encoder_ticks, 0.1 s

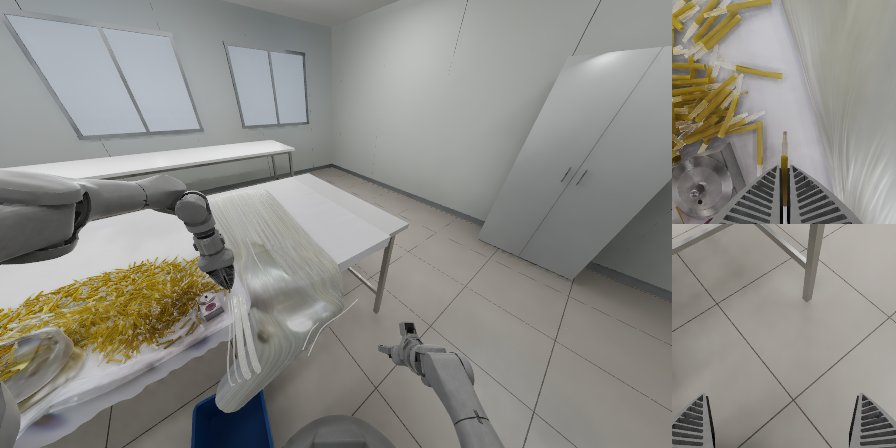R joints -67 1 1 -102 0 -54 0, 444 -223 -203, 50 1 -87, -1 -100 -2, 119. L joints -44 52 121 -53 -159 59 45, 545 422 52, 0 0 -100, 43 -90 1, 5. Base. Camera 57 24 644, 84 -1 -54, 0 -100 1
1281,2060,2054,888,2048,1430,2052,119,1550,2636,3428,1441,240,2724,2556,5,0,0,2048

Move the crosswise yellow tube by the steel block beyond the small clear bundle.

1281,2060,2054,888,2048,1430,2052,119,1564,2617,3428,1474,215,2716,2567,2,0,0,2048
